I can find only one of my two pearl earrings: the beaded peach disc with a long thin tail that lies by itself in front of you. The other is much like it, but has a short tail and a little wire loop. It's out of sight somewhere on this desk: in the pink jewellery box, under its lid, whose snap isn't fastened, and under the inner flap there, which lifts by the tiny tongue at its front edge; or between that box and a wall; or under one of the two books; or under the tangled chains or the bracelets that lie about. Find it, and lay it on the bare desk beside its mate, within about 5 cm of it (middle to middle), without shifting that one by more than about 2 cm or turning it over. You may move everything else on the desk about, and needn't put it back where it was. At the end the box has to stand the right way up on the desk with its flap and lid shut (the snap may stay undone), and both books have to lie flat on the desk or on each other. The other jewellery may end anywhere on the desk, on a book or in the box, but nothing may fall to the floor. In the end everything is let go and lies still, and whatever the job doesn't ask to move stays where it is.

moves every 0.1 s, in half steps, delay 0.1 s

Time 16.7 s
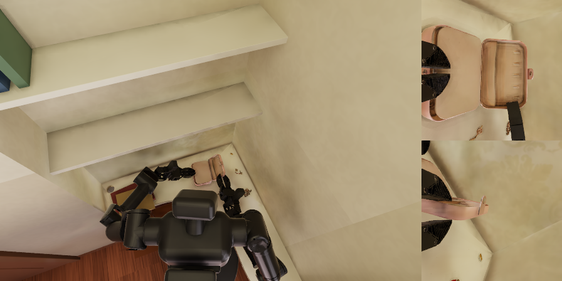C559 R520832383476519595586550511027e568791250 L476841391583551522525500403007e388787302

R500510496 L510468499497502526500
R500510496 L512464499495502528500
R500510496 L508474500499500516500
R500510496 L506486500
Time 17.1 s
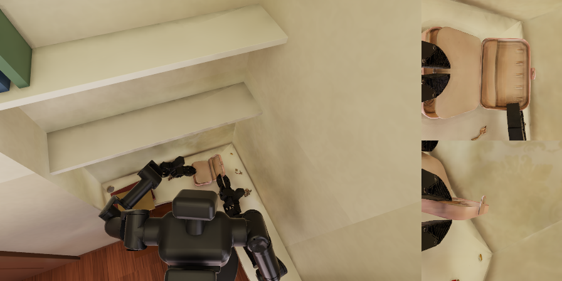C559 R520832383476519595586550511027e568791250 L478836391573566520525502403007e387784307

R500510496
R500510496
R500510496
R500510496
R500510496
R500510496
R500510496 L508486500495500516500
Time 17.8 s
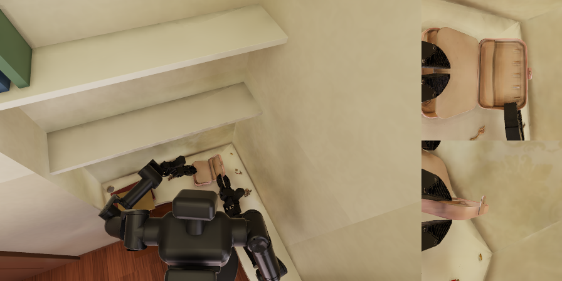C559 R520832383476519595586550511027e568791250 L478835391572566521525502403007e387783309

R500510496 L516472501492500532500
R500510496 L532450506495504528500
R500510496 L538448506499504520500
R500510496e512498505 L544450508501502512500
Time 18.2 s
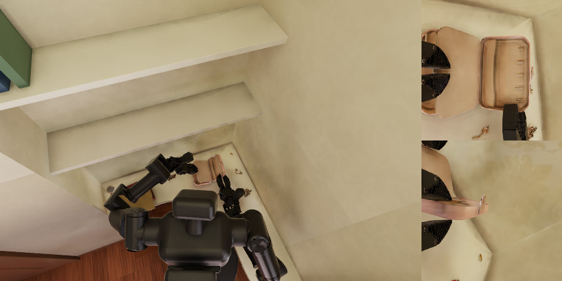C559 R520832383476519595586550511027e569790250 L482829391556581517526502403007e393781321

R500510496e514498507 L550452507500502506500
R498510496 L554460507500502504500
R498510494 L556468505500502504500
R498510494 L554478505498502506500
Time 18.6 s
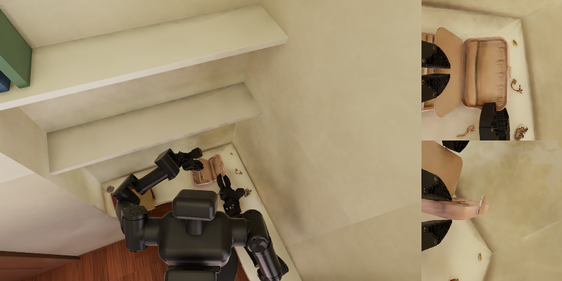C559 R520832384477519595586550511027e570790251 L492821393553583518526504403007e402778332

R498512494 L554484505498502506500
R498512496 L550492503498502506500
R498510496 L546498502
R500510496 L540502502496502504500
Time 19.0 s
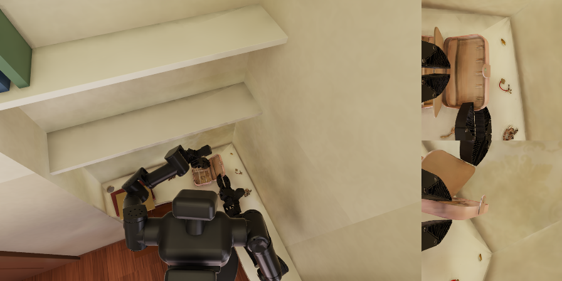C559 R520832384476519595586550511027e570790251 L500818395550585517525505403007e411776338

R500510496 L534504500
R500510496 L520504497496500502519
R500510496 L508504494498500502519
R500510496 L502502494498500500515
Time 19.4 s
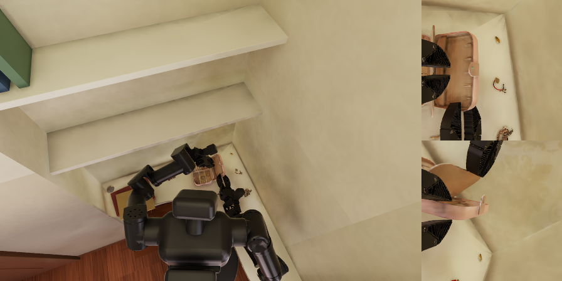C559 R520832384476519595586550511027e570790251 L506818395549586516525504403015e417775341

R500510496 L498502500500500500506
R500510496
R500510496
R500510496
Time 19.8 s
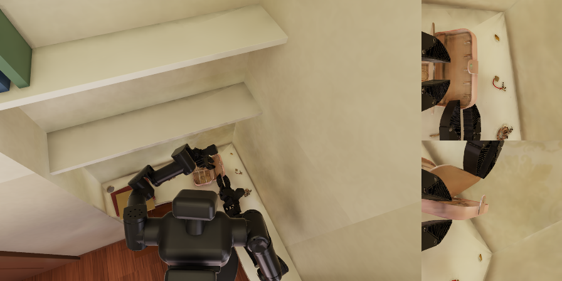C559 R520832384476519595586550512026e570790251 L506818395549586516524504403025e417775341

R500510496
R500510496 L470496494
R500510496 L443492487
R500510496496500500514 L437510477496502504515
R500510496496500500512 L444526471494506508515
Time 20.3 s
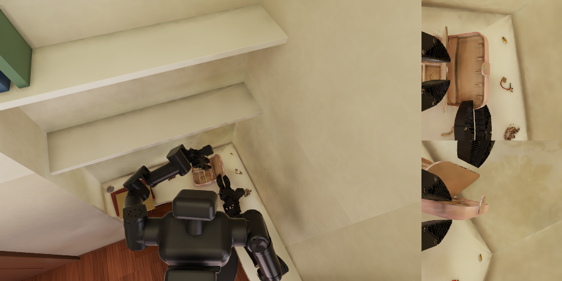C559 R520833383476519595586550511028e570790251 L498819393548587516525504403027e411775339

R500506496498498500508 L465522476496504506511
L469524478496504506519
L467530474494506506516
L465532474494506506511
